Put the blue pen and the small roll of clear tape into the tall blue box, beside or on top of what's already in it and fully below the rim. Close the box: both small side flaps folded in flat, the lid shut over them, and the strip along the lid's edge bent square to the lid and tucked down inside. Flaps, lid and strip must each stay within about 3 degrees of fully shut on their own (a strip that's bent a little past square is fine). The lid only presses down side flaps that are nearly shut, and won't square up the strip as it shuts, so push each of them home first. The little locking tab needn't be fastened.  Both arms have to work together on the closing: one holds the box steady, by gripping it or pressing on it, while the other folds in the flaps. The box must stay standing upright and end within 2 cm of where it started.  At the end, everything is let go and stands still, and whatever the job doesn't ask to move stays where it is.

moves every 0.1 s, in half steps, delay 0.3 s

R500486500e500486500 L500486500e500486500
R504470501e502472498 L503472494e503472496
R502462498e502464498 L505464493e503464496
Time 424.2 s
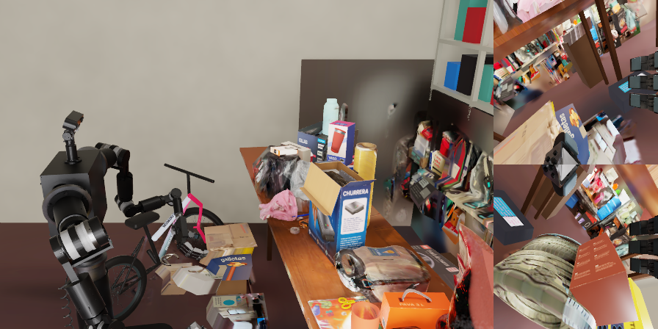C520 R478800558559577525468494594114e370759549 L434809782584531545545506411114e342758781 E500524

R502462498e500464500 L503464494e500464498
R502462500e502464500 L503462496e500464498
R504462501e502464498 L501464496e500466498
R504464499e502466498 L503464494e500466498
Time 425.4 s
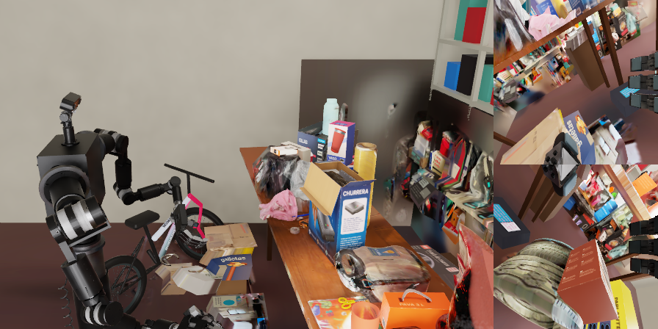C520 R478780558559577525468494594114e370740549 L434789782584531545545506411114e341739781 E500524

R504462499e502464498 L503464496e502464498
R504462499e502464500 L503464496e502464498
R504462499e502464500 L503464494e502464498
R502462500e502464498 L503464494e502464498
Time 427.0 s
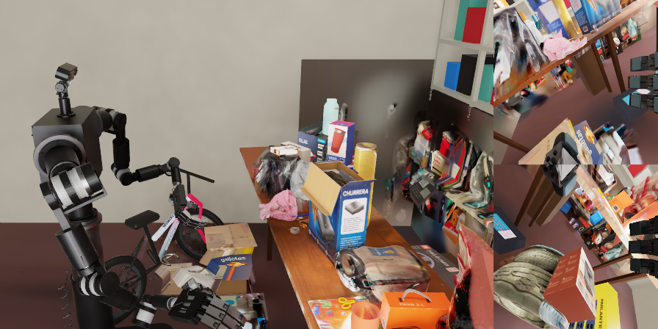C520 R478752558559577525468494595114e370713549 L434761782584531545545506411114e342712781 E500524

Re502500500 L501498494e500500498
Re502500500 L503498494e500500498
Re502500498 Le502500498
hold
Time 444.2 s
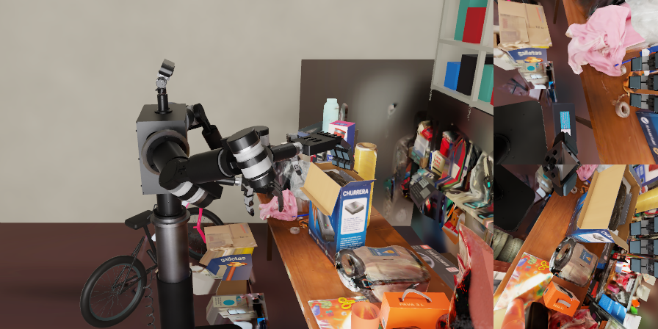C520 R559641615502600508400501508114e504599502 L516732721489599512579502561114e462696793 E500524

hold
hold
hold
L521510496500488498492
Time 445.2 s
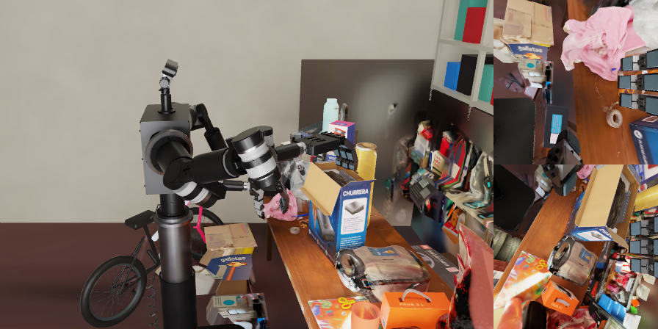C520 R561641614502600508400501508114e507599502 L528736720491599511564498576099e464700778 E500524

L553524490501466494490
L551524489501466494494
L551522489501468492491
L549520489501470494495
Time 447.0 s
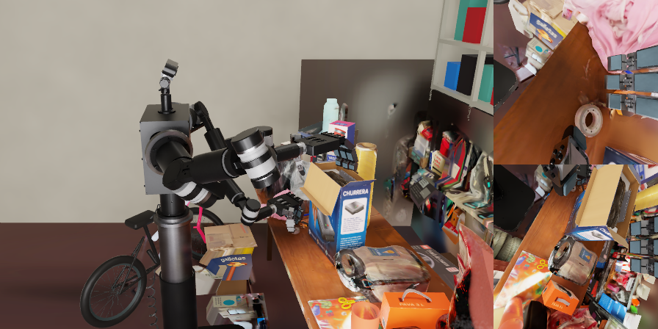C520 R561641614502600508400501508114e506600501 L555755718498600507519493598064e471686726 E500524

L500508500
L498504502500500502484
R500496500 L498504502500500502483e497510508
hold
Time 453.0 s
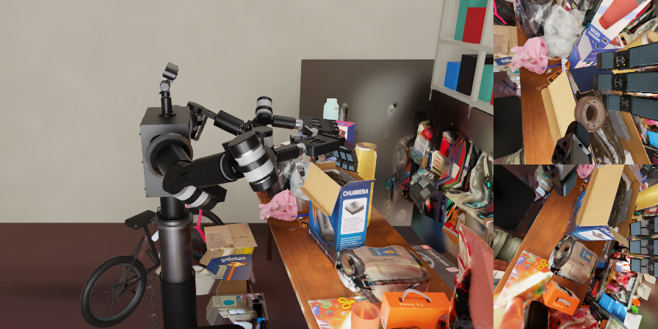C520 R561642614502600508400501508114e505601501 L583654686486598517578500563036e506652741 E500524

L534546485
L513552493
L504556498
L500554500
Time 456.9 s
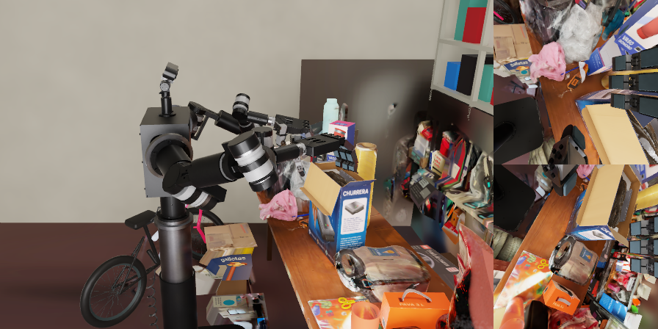C520 R561642613502600508400501508114e505600501 L547663714483598506585511552084e506656779 E500524

L494512516502500498500
L496494504497502494500e488442521
L486534523496504500500e473442545
R498508502 L484534522
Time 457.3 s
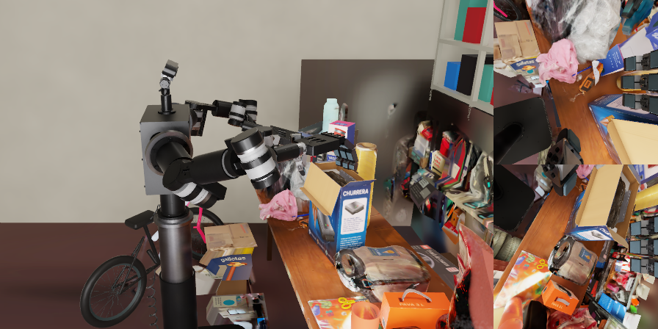C520 R561640614503600508400502508114e507598502 L542674722480598505584514552100e502641802 E500524

R498512502 L479550528498504500509
R498512500 L477576532492504499509
R498516500 L476596536494504501507
R498516502 L479600532496506504500e438558552
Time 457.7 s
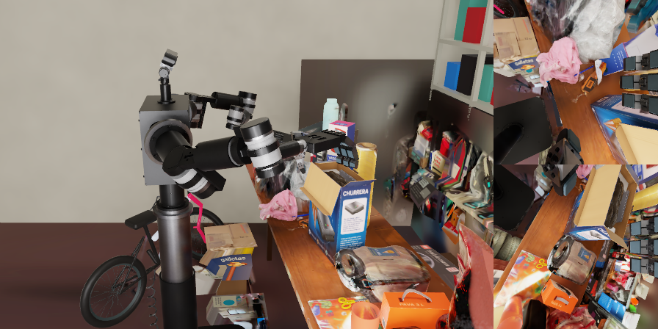C520 R562639614502600508400502508114e510593503 L539680725482598501586515549107e497635809 E500524

R500512502 L483600526496506504500e439560544
R500506500 L483608526494504503500
L484608522496504502500
L484606522496504502500
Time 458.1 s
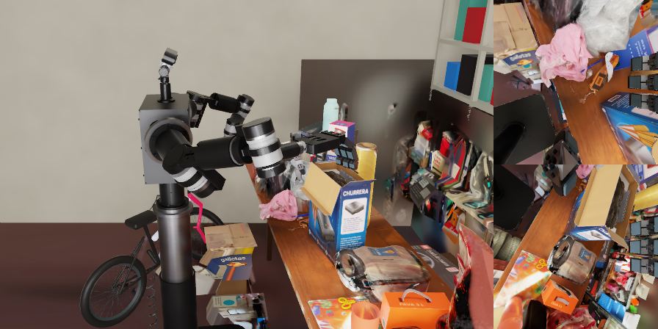C520 R561640614502600508400502508114e510593503 L535702732480598498587519545114e489641818 E500524

L484606520496506504500
L484606520496506504500
L486588517496504502500
L486580515498504502500
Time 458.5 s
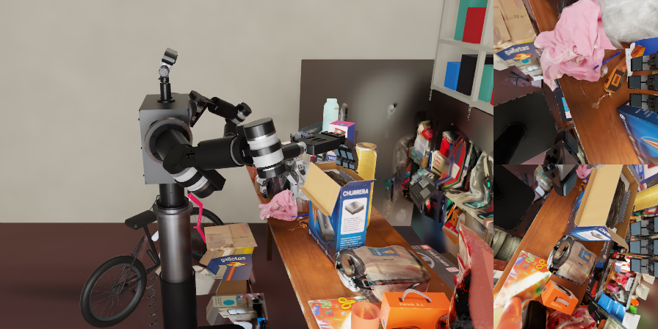C520 R561641614502600508400502508114e511594503 L532724736478597494588523542114e481649821 E500524

L493544507
L496510502
L500498500
hold
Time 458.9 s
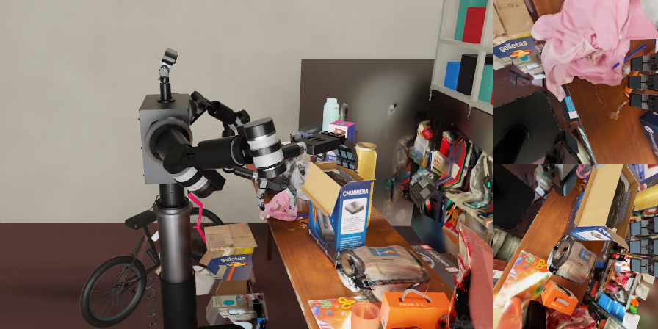C520 R561641614502600508400502508114e511594503 L529741740476597493588525539114e479654820 E500524

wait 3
L507518511500512500500
L516536522500522500500
L517544526502520498500
L514546520500518498500
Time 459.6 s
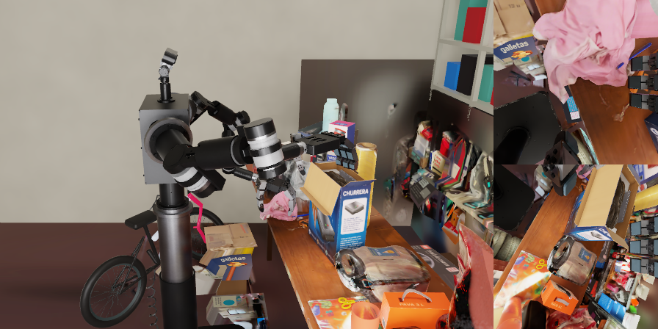C520 R561641614502600508400502508114e511594503 L530741739476597492590526535114e478654821 E500524

L505542511500510500500
L500534504
L493518489502496500500
L490504481500492500500
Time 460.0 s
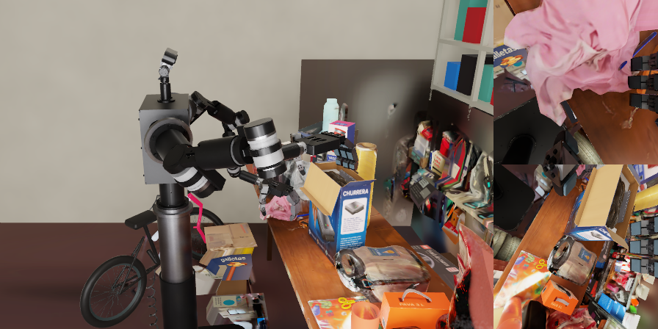C520 R561641614502600508400502508114e511594503 L533751745476597496594524525114e477654821 E500524

L486502476498490502500
L485502474500488502500
L483500472500488502500
L485500472498488502500
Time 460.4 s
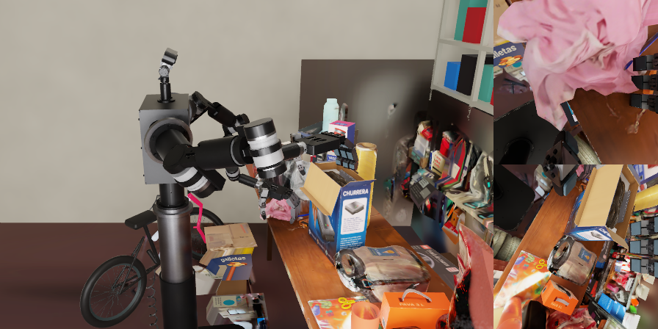C520 R561641614502600508400502508114e511594503 L533752742477597496593523530114e478658818 E500524

L485502474498488500500
L483502474498488500500
L482500476500488502500
L482500476500488502500
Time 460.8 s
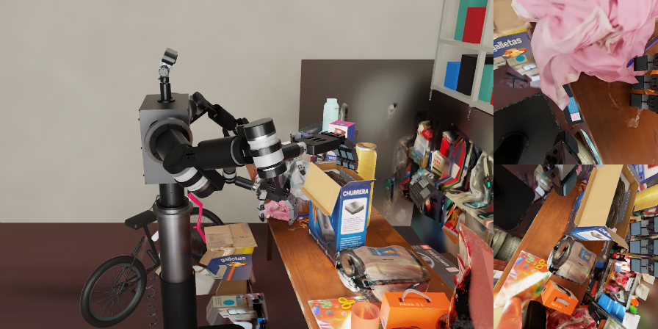C520 R561641614502600508400502508114e511594503 L530752737478597493589523538114e478663814 E500524

L482500476498488502500
L484502478498488500500
L490488485500494500500
L496474496
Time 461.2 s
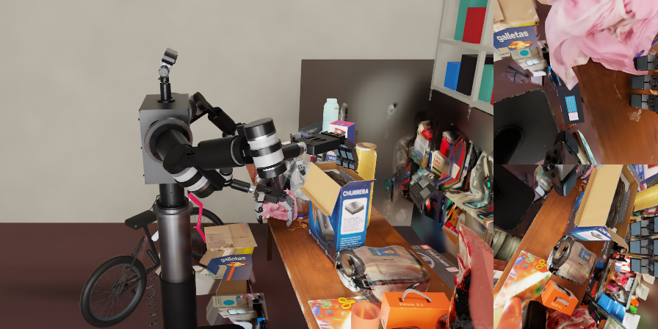C520 R561641614502600508400502508114e511594503 L526752732478597491586523546114e478667809 E500524

L508466503
L517462510
L523470514
L528480517
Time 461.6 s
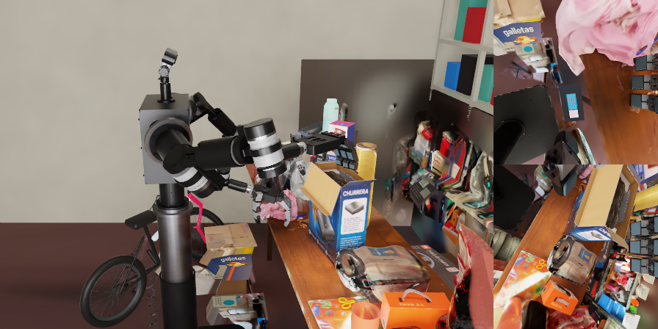C520 R561641614502600508400502508114e511594503 L525749729477597490585525547114e478668808 E500524

L517490510
L506496503
hold
hold
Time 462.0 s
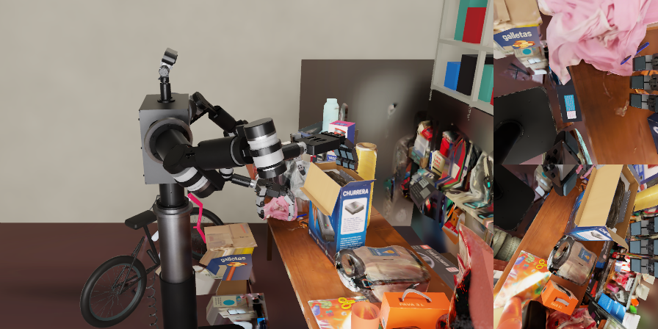C520 R561641614502600508400502508114e511594503 L530744732478597490584524548114e480664811 E500524

L508510519500510500500
L516518536500522500500
L518526538502522500500
L515532530500518500500
L507532515500510500500
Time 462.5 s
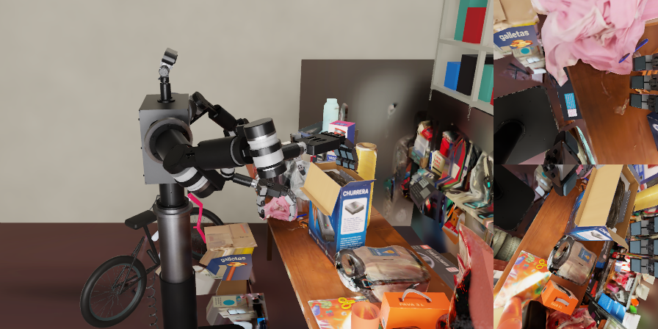C520 R561641614502600508400502508114e511594503 L531746735477597491588525541114e479661814 E500524

L501530506
L490518495502498500500
L481504486
L474500483498496500500
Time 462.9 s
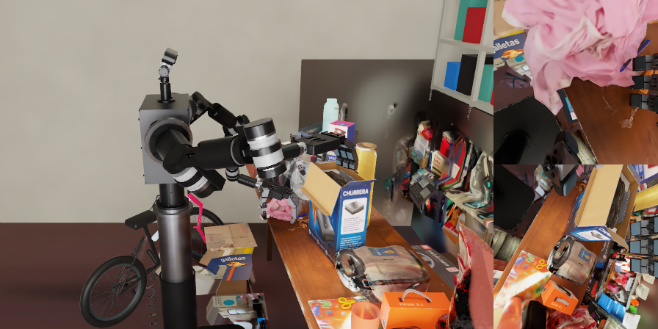C520 R561641614502600508400502508114e511594503 L533752739477597493591524534114e478659817 E500524

L472502483
L474502483500496502500
L472500481
L470500479500496502500
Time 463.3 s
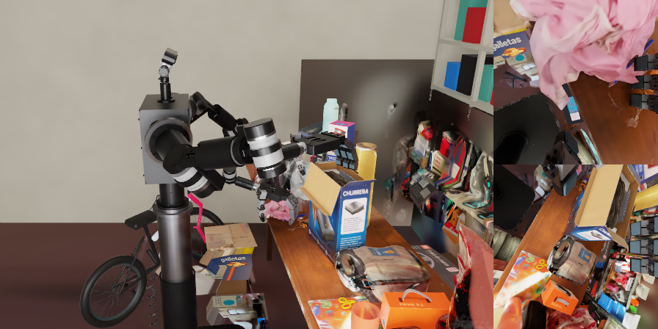C520 R561641614502600508400502508114e511594503 L529753737478597493590523537114e478662814 E500524

L470500479
L472500479
L474502479498498500500
L472502479
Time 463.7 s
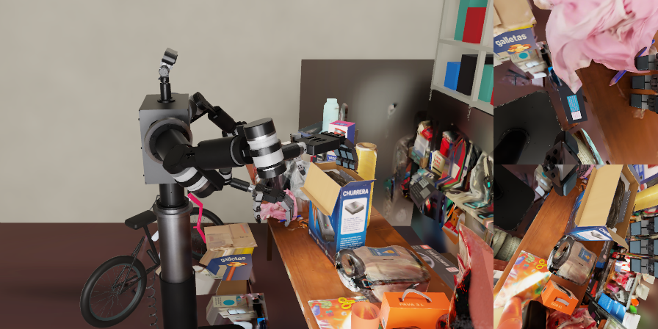C520 R561641614502600508400502508114e511594503 L524752733477597493589524539114e477666812 E500524

L472500479
L472500479500498502500
L472500479
L474500479500498500500
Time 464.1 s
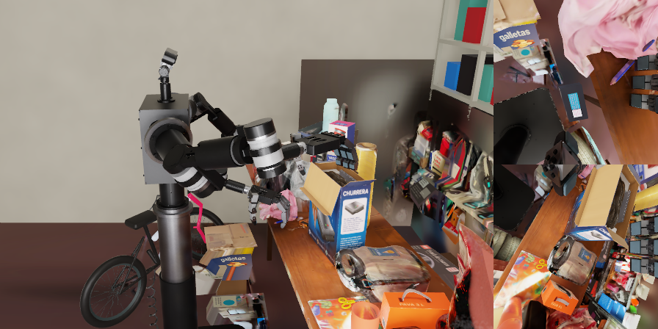C520 R561641614502600508400502508114e511594503 L519753729478597493589523540114e476669809 E500524

L474500479
L472500479498498500500
L472500479
L474500481500498502500
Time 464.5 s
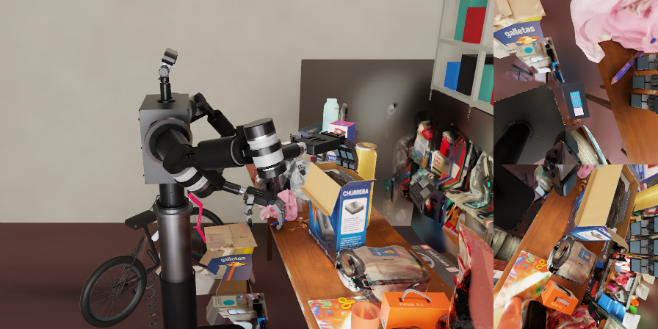C520 R561641614502600508400502508114e511594503 L513753725478597493588523541114e475673806 E500524

L478502484
L485500488
L494500495
hold
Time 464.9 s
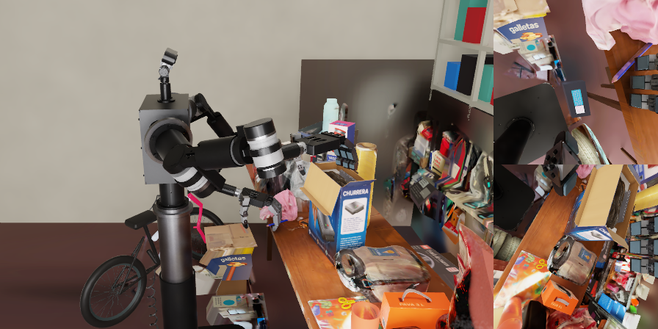C520 R561641614502600508400502508114e511594503 L508753721478597492587523542114e473676803 E500524

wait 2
L492500495
L485500490
L481500488
L481500488
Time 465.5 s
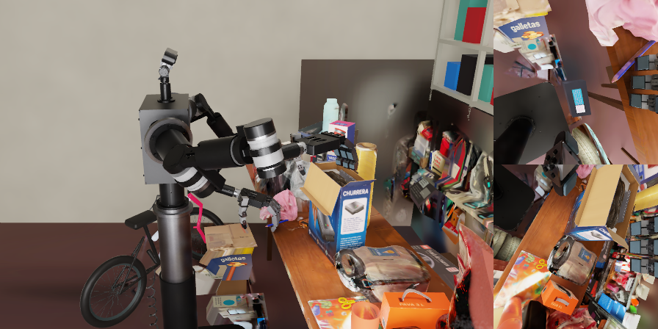C520 R561641614502600508400502508114e511594503 L507753720477597492587524542114e472677801 E500524

L491500493
L496500498
hold
hold
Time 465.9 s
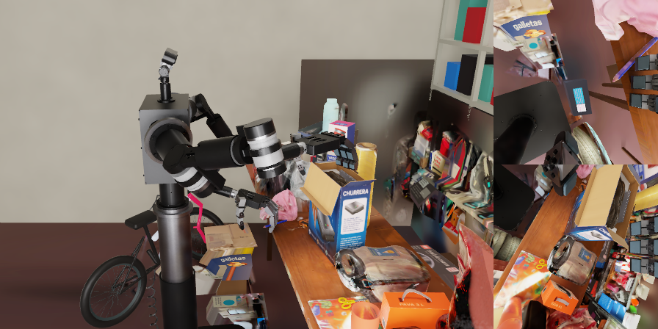C520 R561641614502600508400502508114e511594503 L504753718477597492587524542114e471679800 E500524

L502480500500496500500
L504460502500492498500
L517470510504474496484
L530488519509456495484
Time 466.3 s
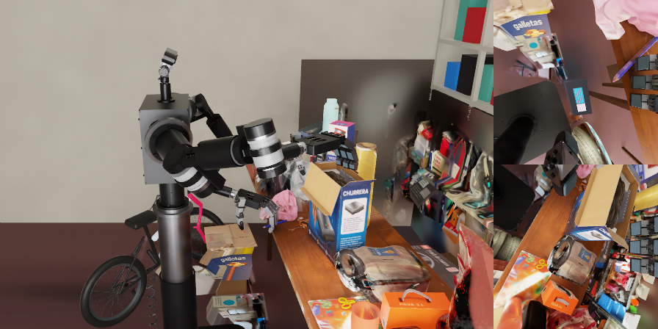C520 R561641614502600508400502508114e511594503 L503752718476597492587525543114e471680798 E500524

L528498519509448495490
L530498517509448493486
L530498519509450493489
L532498519509450493485
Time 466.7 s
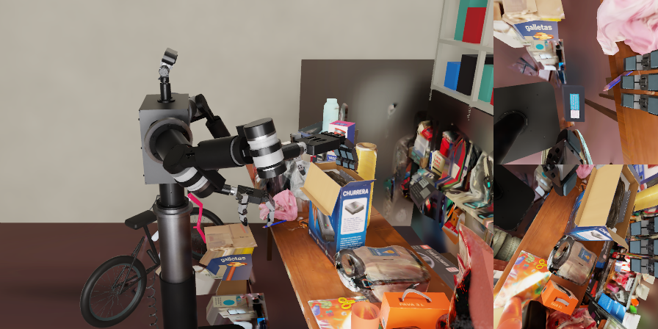C520 R561641614502600508400502508114e511594503 L508747721483598490573519566083e468684790 E500524

L532500521509448495490
L530498519509450495486
L530498519509450493489
L532498519509448493486
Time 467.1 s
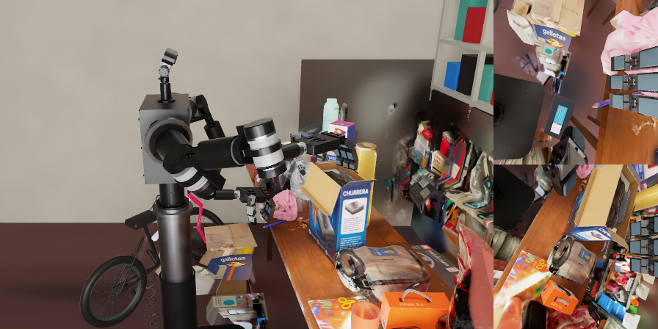C520 R561641614502600508400502508114e511594503 L515748726491599492543511589056e464690771 E500524

L527504515511448495493
L519510512511450495489
L508516503509450495496
L500520500506454497493
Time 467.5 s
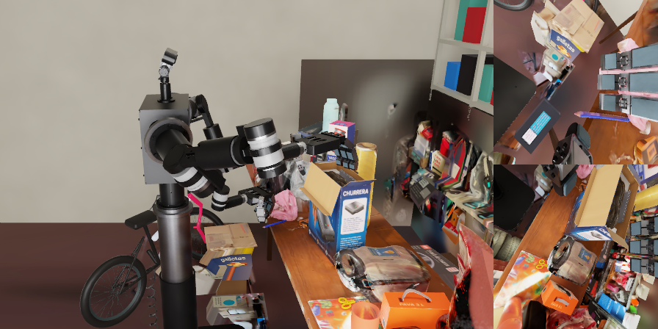C520 R561641614502600508400502508114e511594503 L521749731497600498506502600032e463688748 E500524

L495514493506470501500e516448371
L491508491504490502500e504486442
L501502492e490504483
R500492500 Le489504491
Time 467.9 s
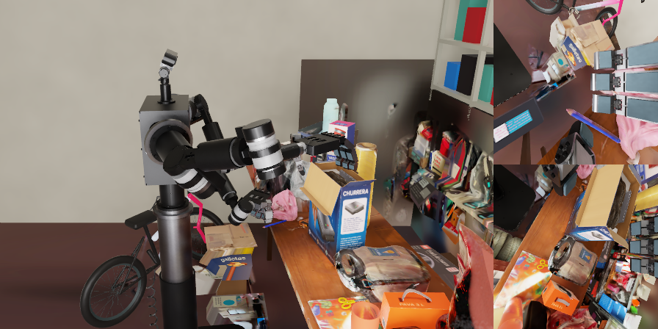C520 R561642614502600508400501508114e510595502 L523752731501600502476498597027e465678723 E500524

R500490500 Le491502493
R500492500
R500494500
hold
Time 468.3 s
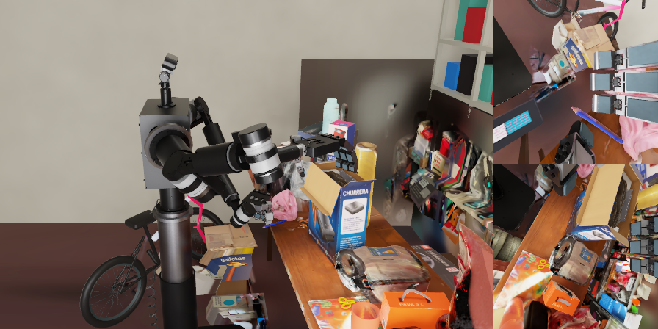C520 R561642613502600508400501508114e508597502 L523752730501600503476498597027e466677718 E500524

hold
hold
hold
hold
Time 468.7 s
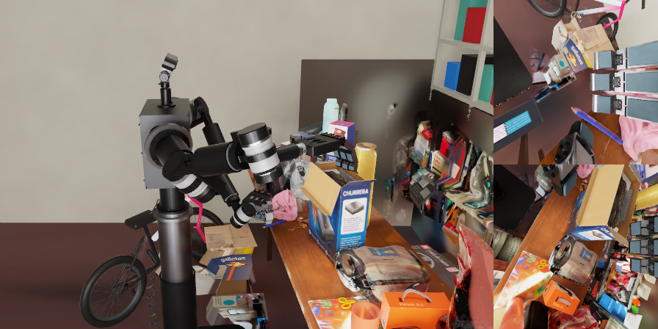C520 R561641613502600508400501508114e508596502 L523752730501600503476497597027e466677718 E500524

hold
L500514502500498500500
L500526502
L500532500
